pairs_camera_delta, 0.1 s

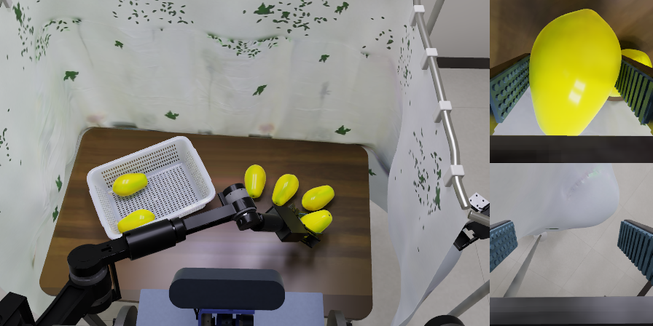R 485 136 1096, 3 26 97, 79 -60 14, 84. L 198 186 1496, 55 13 83, -51 -73 45, 67. Camera 1434, 0 -53 -85

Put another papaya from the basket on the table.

R: position x=+0 y=+0 z=+0 rotation rx=+0.0 ry=+0.0 rz=-0.1 | L: position x=+8 y=+9 z=+16 rotation rx=-0.2 ry=+0.1 rz=+0.0 grip=-6
